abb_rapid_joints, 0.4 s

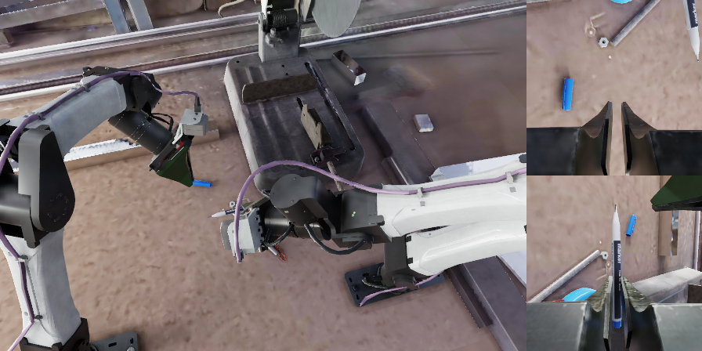R joints 66 62 26 4 10 -49, 180 -43 114, 50 70 -52, 71 1 70, 9. L joints -25 123 101 -77 48 76, 293 58 100, -40 -63 -66, -91 25 32, 9. Camera -125 5 717, 52 -14 -84, -26 -97 0
T_ROB_R: MoveAbsJ [66.0,61.7,25.6,4.5,9.7,-49.0], vmax, fine, tool0;
T_ROB_R: g_MoveTo 8.8;
T_ROB_L: MoveAbsJ [-25.3,122.5,101.3,-76.9,48.0,75.7], vmax, fine, tool0;
T_ROB_L: g_MoveTo 9.4;

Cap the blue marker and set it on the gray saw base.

T_ROB_R: g_MoveTo 0.0;
T_ROB_L: MoveAbsJ [-27.9,122.1,99.2,-68.1,39.5,76.0], vmax, fine, tool0;
T_ROB_L: g_MoveTo 36.0;
